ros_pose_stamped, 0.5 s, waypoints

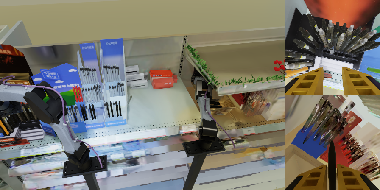R 552 -661 137, -7 -99 -13, -75 -4 66, 10. L 252 630 331, 55 14 -83, 24 -97 0, 22. Camera -507 117 1004, 74 -13 -66, -18 -98 0
right_pose: {position: {x: 0.5515, y: -0.6611, z: 0.1373}, orientation: {x: 0.676, y: -0.330, z: 0.247, w: 0.611}}
right_gripper: {position: 0.0095}
left_pose: {position: {x: 0.2517, y: 0.6299, z: 0.3306}, orientation: {x: -0.948, y: -0.118, z: -0.293, w: 0.036}}
left_gripper: {position: 0.0217}

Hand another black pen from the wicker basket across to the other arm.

right_pose: {position: {x: 0.5732, y: -0.6339, z: 0.2065}, orientation: {x: 0.585, y: -0.385, z: 0.384, w: 0.602}}
right_gripper: {position: 0.0046}
left_pose: {position: {x: 0.2517, y: 0.6299, z: 0.3306}, orientation: {x: -0.948, y: -0.117, z: -0.293, w: 0.036}}
left_gripper: {position: 0.0211}
